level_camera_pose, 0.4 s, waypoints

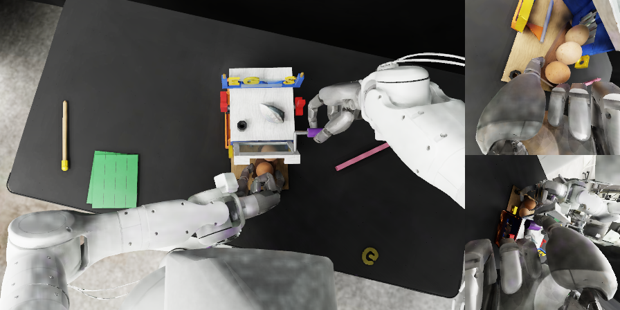R 176 790 167, -28 80 -53, 1 -55 -83, 16, tips -43 -82 195, -41 -106 195, -24 -78 96, -5 -82 91, 16 -87 80. L 79 960 109, 21 47 86, 97 1 -24, 52, tips -50 65 199, -50 128 200, -25 77 99, -5 79 94, 14 83 85. Camera 1012, 0 99 15, 100 0 0
R544698292472580447501445417016t500500500i500500500m500500500r500500500l500500500 L520740277521547586597501476052t500500500i500500500m500500500r500500500l500500500

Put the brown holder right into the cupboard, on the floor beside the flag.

R544698292471579447501444417000t500501500 L520741279519547586598501478030
